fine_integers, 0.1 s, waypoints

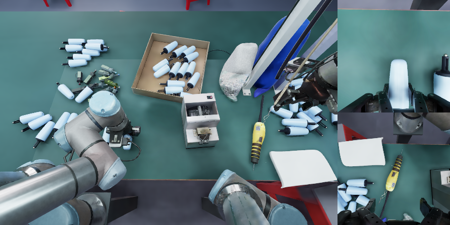R 339 -390 261, 0 1 -100, 0 100 1, 88. L 311 189 37, 1 0 -100, -1 100 0, 39. Camera 86 0 757, 43 1 -90, 1 -100 -1
33949,-38985,26133,-12,31398,99,8750,31076,18873,3676,-108,31349,36,3867

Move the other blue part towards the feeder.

33951,-38970,26191,-47,31400,97,8713,31098,17463,2382,-149,31359,104,20
